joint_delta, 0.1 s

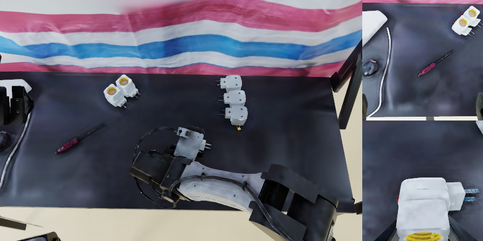R joints 65 117 73 -35 43 77, 274 -3 40, 68 -17 -71, -27 -96 -3, 37. L joints 14 78 99 -84 7 12, 278 356 310, 47 -1 -88, 0 -100 1, 98. Camera 1 -8 877, 39 3 -92, 2 -100 -2

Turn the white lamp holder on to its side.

R537525441639663464463
